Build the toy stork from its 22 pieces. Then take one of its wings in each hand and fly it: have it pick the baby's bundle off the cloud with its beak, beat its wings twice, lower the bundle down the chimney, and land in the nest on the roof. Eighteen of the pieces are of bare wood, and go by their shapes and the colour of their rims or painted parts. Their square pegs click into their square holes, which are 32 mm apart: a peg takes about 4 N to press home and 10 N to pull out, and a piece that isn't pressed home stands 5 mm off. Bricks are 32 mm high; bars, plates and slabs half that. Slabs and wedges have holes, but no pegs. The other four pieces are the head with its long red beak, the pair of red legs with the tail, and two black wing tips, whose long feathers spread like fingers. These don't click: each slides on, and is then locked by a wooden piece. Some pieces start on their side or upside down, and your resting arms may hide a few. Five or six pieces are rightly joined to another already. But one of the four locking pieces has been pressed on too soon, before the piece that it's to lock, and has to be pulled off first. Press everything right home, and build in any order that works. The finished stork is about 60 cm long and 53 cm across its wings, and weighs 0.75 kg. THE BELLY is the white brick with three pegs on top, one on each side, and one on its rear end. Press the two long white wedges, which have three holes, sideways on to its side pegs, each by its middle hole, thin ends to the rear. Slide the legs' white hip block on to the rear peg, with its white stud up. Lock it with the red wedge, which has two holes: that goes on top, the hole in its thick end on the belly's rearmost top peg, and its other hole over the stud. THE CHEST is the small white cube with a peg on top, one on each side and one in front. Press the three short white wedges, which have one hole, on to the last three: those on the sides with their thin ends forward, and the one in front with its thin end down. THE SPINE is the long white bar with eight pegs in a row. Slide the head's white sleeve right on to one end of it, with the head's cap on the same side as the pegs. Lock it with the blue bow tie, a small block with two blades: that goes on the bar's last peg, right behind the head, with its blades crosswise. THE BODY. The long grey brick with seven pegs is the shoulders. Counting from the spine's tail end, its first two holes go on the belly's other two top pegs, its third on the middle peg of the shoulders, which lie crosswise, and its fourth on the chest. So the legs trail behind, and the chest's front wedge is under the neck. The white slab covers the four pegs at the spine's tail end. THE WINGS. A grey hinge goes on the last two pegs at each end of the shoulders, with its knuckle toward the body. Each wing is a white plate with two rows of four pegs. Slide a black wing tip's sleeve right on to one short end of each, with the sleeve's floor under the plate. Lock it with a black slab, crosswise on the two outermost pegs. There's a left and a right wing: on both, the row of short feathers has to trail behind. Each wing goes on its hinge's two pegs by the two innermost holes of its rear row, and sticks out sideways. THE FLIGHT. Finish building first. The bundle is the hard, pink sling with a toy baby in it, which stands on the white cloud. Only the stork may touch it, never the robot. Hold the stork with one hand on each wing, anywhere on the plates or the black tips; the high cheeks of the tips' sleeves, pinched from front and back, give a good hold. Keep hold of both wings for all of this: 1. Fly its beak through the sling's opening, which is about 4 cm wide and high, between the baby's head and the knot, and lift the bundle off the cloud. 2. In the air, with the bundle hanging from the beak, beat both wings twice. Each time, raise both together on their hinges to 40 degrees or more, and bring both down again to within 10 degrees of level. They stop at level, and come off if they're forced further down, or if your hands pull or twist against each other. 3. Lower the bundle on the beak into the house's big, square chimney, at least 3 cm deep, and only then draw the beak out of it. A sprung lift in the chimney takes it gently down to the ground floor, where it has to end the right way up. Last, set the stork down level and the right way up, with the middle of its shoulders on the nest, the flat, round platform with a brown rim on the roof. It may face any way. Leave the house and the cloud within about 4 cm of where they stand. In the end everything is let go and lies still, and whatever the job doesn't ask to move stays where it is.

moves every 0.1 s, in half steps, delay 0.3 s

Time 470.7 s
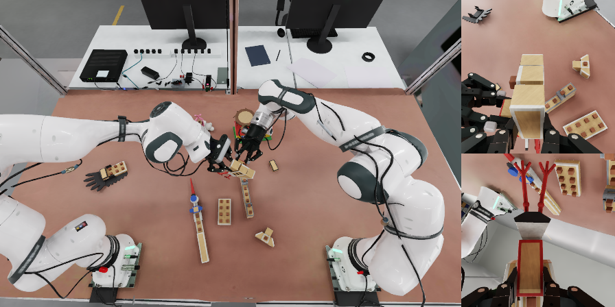C564 R507692334452531418584542466032e595617303 L500683329557581485459511409032e359598292

R494494500
R494494500
R494496500
R494496498
